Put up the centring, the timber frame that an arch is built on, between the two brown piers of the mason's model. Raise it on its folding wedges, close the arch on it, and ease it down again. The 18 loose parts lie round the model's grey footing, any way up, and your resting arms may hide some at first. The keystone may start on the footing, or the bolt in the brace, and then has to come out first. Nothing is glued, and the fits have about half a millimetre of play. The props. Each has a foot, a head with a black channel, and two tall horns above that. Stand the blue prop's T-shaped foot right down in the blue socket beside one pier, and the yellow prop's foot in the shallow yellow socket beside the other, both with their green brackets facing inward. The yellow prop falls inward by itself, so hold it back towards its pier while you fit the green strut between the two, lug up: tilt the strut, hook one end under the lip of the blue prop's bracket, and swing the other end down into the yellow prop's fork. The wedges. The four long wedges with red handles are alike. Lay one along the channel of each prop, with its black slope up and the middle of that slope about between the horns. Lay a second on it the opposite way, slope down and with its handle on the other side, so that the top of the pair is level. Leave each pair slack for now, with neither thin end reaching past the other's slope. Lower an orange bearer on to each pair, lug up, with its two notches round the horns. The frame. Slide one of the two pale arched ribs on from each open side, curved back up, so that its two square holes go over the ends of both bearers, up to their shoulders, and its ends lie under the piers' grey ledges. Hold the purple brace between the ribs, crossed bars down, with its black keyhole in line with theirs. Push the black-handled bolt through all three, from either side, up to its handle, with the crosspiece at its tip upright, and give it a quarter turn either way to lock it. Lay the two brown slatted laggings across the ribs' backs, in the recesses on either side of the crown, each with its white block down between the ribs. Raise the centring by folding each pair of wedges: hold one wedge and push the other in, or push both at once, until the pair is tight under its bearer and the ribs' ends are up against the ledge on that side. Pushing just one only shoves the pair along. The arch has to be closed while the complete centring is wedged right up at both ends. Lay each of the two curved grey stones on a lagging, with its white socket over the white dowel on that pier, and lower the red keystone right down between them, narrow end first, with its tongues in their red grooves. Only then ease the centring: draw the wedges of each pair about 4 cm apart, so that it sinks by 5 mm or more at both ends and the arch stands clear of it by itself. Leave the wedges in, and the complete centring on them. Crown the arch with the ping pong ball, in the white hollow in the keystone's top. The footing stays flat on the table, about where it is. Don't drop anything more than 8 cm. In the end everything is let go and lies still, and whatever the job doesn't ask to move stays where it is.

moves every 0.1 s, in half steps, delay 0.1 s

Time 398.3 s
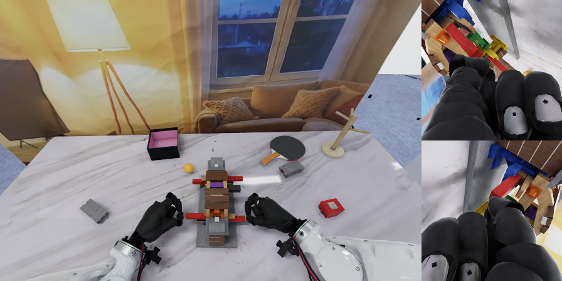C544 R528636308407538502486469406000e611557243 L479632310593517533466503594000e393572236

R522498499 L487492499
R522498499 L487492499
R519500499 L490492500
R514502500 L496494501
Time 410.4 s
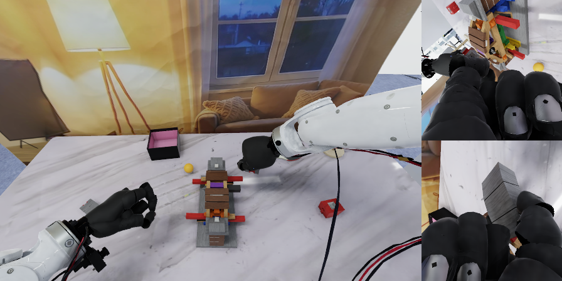C544 R533612341521589540594493467039e587513267 L469602297593535512482516597000e374540218

R439484490493480507490
R436486489492480506490
R435488487492482506490
R437490491492482506490
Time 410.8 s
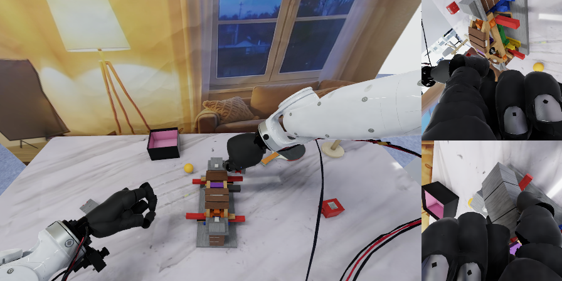C544 R522609338512592538598496480039e582513270 L469602297593535512482516597000e374540218

R444492491492484506490
R469496498497492502490e489514508
R474500499497494502490e492516506
R472502498495494503490
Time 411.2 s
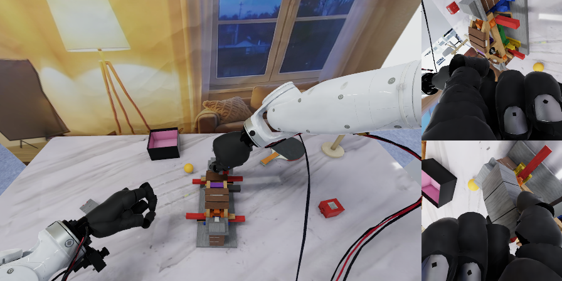C544 R512608336505594534600498490039e577515272 L469602297593535512482516597000e374540218

R470502496497494502490
R476500497497494502490
R484500499
R494506502
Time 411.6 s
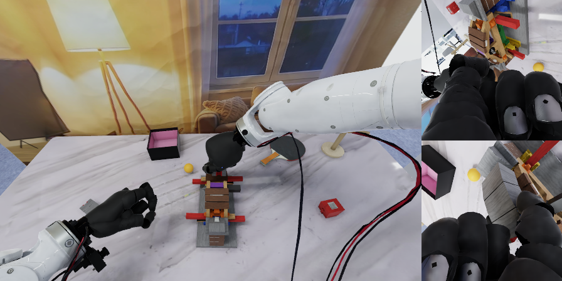C544 R507608335503595533600499494039e574516273 L469602297593535512482516597000e374540218

R498512501
R498516501
R498516501
R498516501498498501490
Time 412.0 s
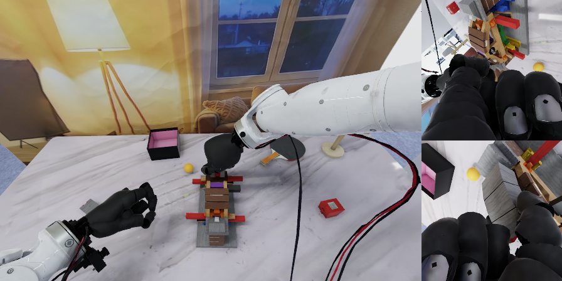C544 R506610335502595532600499495039e573518274 L469602297593535512482516597000e374540218

R500510503
R501504502
hold
hold
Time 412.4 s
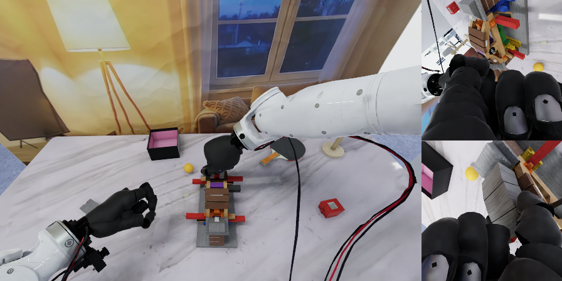C544 R506612336502595532600500496039e573519274 L469602297593535512482516597000e374540218

R501502502
R501502502502502499490
R502504503
R500504503
R501506504
R501508504
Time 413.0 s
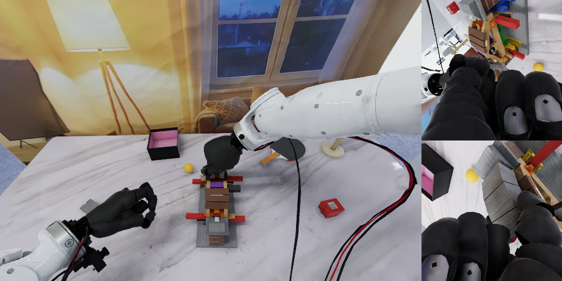C544 R506612336502594533600499495039e572520275 L469602297593535512482516597000e374540218

R500512507
R501514509
R502510506
R501504504
